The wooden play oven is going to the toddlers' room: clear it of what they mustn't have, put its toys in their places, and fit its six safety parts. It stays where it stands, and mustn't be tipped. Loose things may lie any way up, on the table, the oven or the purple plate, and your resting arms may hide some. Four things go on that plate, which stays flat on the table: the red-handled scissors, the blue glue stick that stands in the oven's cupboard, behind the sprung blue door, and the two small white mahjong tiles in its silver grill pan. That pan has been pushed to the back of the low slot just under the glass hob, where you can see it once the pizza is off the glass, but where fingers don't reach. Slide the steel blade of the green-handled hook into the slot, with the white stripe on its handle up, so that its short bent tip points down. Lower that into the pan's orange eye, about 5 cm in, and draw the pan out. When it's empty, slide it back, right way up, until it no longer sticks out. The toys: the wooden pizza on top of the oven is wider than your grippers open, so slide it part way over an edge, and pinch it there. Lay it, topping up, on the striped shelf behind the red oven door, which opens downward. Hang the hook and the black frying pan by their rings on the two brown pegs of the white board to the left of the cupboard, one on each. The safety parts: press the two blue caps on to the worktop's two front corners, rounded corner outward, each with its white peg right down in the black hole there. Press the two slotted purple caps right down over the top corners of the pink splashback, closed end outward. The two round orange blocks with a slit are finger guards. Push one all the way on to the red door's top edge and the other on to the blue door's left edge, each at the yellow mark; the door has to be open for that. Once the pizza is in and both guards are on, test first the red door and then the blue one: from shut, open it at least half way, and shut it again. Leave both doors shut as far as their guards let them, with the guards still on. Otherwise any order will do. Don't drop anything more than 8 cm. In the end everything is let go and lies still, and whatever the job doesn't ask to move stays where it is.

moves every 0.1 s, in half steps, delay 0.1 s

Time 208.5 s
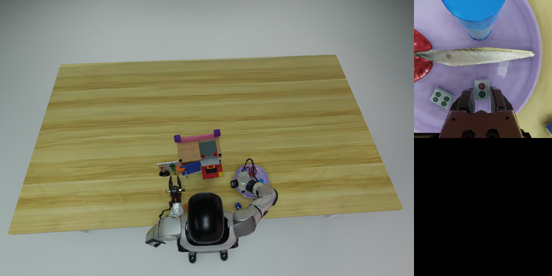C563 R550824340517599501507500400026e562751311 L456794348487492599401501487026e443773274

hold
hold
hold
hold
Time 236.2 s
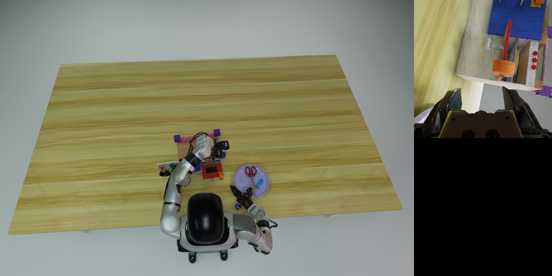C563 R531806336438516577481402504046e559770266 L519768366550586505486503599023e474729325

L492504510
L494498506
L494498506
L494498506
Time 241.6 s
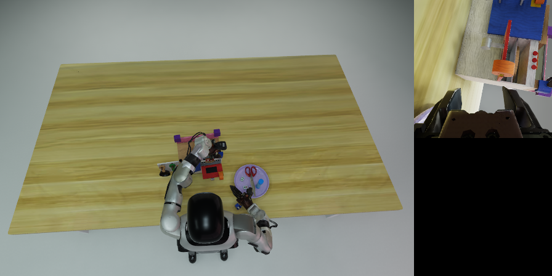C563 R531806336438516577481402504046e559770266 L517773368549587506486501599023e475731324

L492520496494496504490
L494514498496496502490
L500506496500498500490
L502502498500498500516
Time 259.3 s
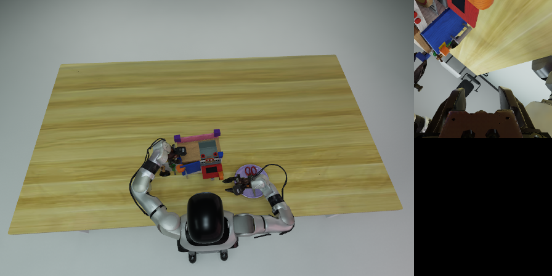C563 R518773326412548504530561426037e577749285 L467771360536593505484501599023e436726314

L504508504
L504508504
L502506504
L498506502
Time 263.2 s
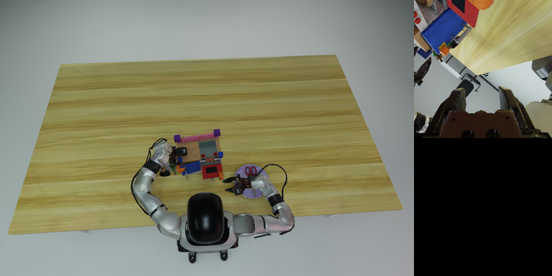C563 R518773326412548504530561426037e576749285 L467774361535593505483501599038e437727315

L502496500
L502496500
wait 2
R498506500498508506500 L494482500
R498514500496514510500 L490466498
R494530504491530522500 L482446495
R492542506487540529500 L478436493
R492556508482554539500 L478448495
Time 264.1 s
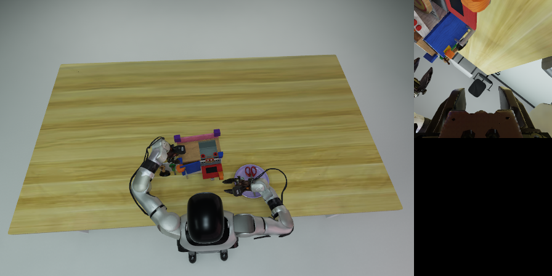C563 R517777327408537515510558419037e574753280 L465765360536593506483500599038e436724314

R494564510482560541500 L482464497
R492568510480562543500 L490484498
R492572506478562543500 L494494500
R490574502476562545506 Le500484496
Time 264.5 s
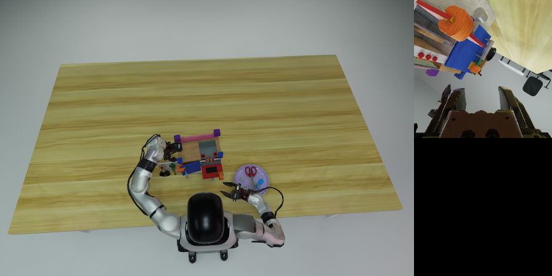C563 R516788330413515548463545419037e566764270 L463760360536593506483501599038e436721313

R490576498476560545506 Le502482496
R486576497476558545505 L498506498
R484576495476558545500 L498510496
R478570505478552541500 L498504498
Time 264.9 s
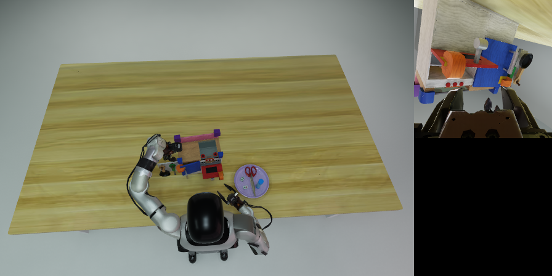C563 R516799333437501578424519438043e552773266 L463760360536593505483501599038e436719313

R471564515480544537500
R462542530487524523500
R471524515492510510500e473510525 Le502488498
R473512523494502502500
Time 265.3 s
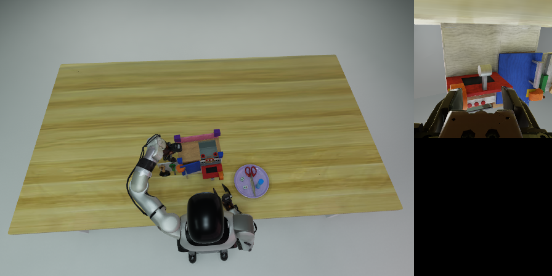C563 R513806339456498590410502456043e541778270 L463761360535593505483501599038e436719313

R467508518496496502500
R463506520496494504500
R470506503496494502500
R476506495498494502500
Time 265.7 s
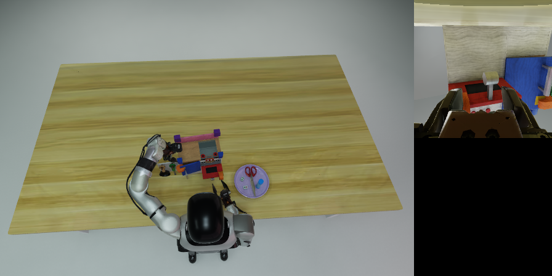C563 R511807343457500590410501457043e539779274 L463760359535593505483501599038e436718312

R478502491498494502500
R479502489500494502500
R477498489500492502500
R479500489500492500500
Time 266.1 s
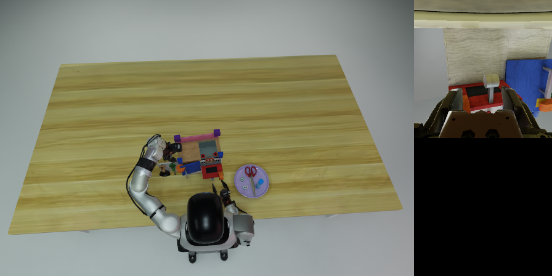C563 R511808343457500590410501457043e539779274 L463761359535593505483501599038e436718312

R482498491500494502500
R488500495
R494502498
hold
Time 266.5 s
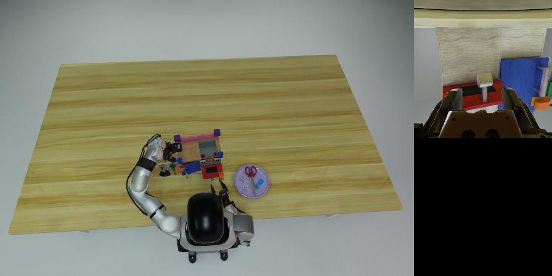C563 R509807343455499589411500455043e539779274 L463761360535593505483501599038e436718312

hold
hold
R494502510
R494502510e499500512 Le500500500
R491500520
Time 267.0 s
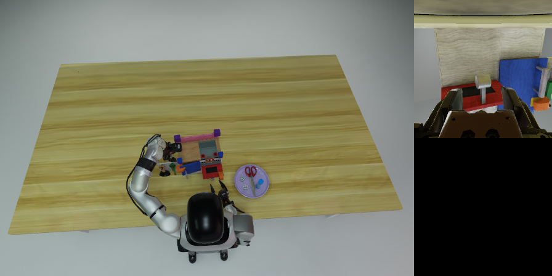C563 R508808343455500589411500455043e538779275 L463761360535593505483501599038e436718312

R487500527
R493500526e495500524 Le500500500
R489504525
R491502522
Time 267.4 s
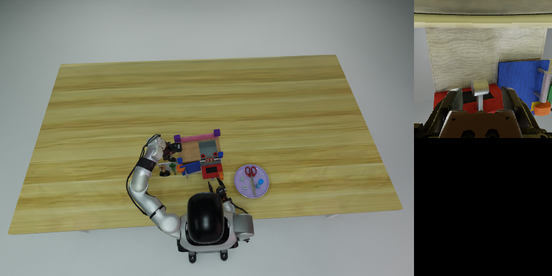C563 R505808347453500588412500453043e537779279 L463761360535593505483501599038e436718312

R495500524
R499498514
R502496508
R506496504502502500482
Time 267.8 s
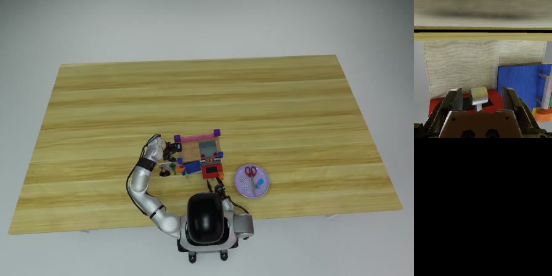C563 R504809349453501588412500453043e536779282 L463761360535593505483501599038e436718312

R506494506502502500482
R504496504502502500489
R504494504
R502496504
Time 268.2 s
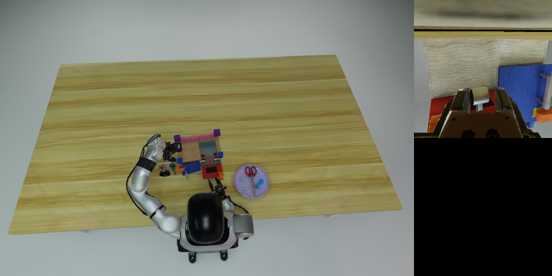C563 R504808349454500589411501454027e536779282 L463761360535593505483501599038e436718312

R502496504
hold
R502500500500500500484
R502500500500500500484
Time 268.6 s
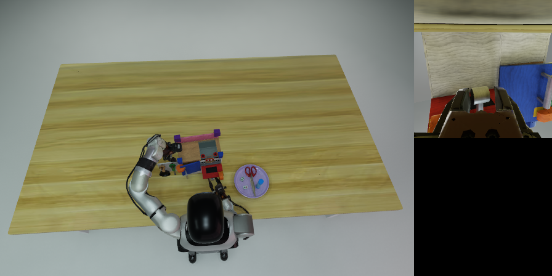C563 R505808350455500589411501455020e536779282 L463761360535593505483501599038e436718312

R500500500500498500490
R498500500500498500491
R498498500500498500491
R498498500500498500491
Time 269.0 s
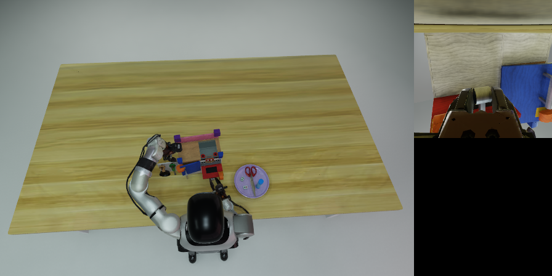C563 R505808350455500589411500455020e537779281 L463761360535593505483501599038e436718312

R498484492
R499470484
R501448484
R501438488
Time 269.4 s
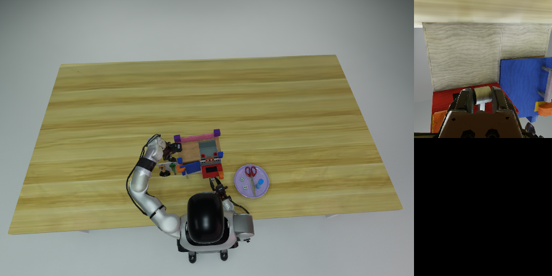C563 R505804348454500589411499454019e539779276 L463761360535593505483501599038e436718312

R500430498
R498426508
R497432520
R495436530
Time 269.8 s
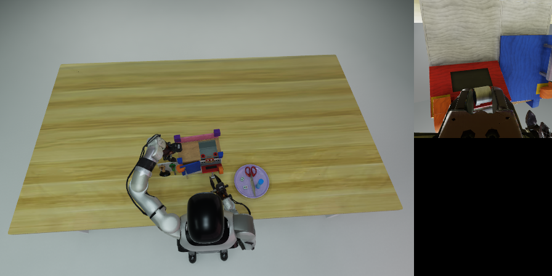C563 R505792349454500589411500454019e543778270 L463761360535593505483501599038e436718312

R495454528
R495470524
R497486514
R498494506
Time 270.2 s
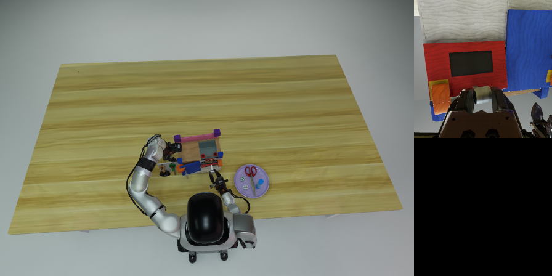C563 R504786353454500589411500454019e544778271 L463761360535593505483501599038e436718312

hold
hold
hold
R500508492
R501518482
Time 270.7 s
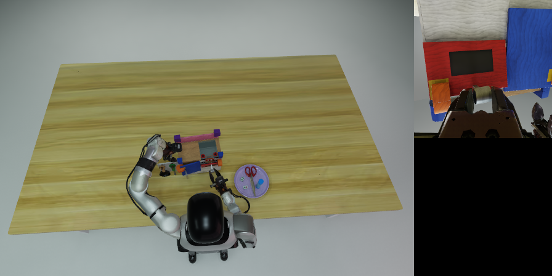C563 R504786353454500589411500454019e544778271 L463761360535593505483501599038e436718312

R503536474
R506550468
R505558474
R503564480
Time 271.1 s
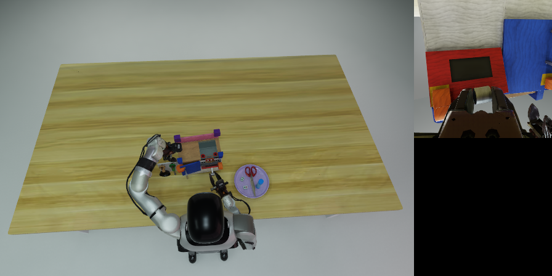C563 R505792349454498589411500454019e543778271 L463761360535593505483501599038e436718312

R502554490
R502542496
R500518500
R500506500
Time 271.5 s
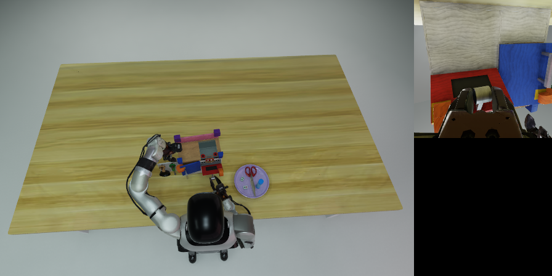C563 R505800348454501589411499454019e542778271 L463761360535593505483501599038e436718312

R500486500
R500472500
R500452506
R497438512
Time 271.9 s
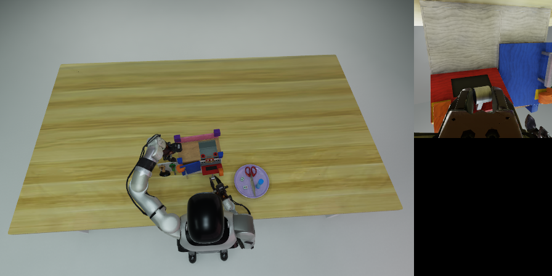C563 R505797348454501589411499454019e543778271 L463761360535593505483501599038e436718312

R495438522
R495444530
R495462526
R497476520
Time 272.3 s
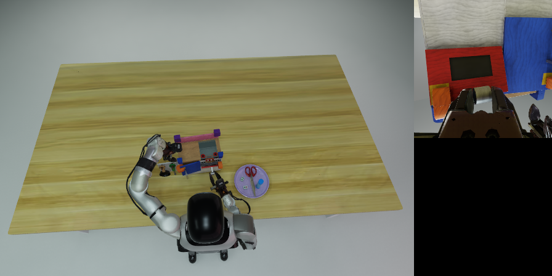C563 R505787352454499589411500454019e544778271 L463761360535593505483501599038e436718312

R500490510
R500496504
hold
hold
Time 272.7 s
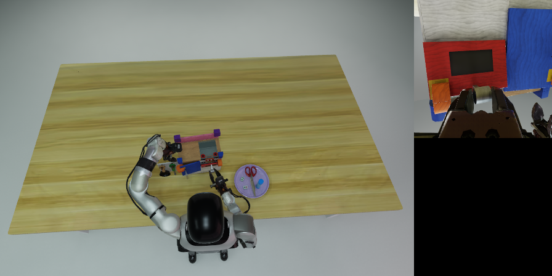C563 R504786353454500589411500454019e544778272 L463761360535593505483501599038e436718312

R498498502502502500520
R498500502502502500520
R502500502502502500514
hold
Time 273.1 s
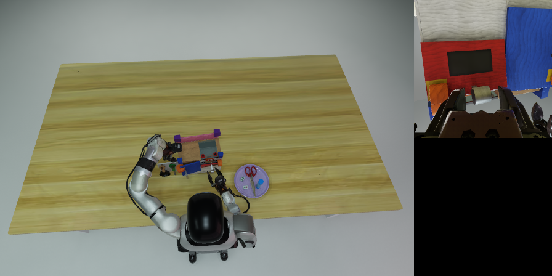C563 R504786353454500589411500454038e544778272 L463761360535593505483501599038e436718312

hold
hold
hold
hold
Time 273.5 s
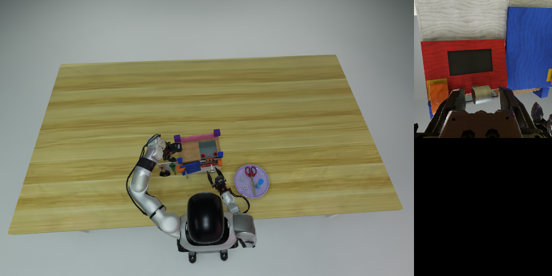C563 R504786353454499589411500454038e544778271 L463761360535593505483501599038e436718312

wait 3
R507500484
R516500469
R525512439494492508500
R528524419489482515500
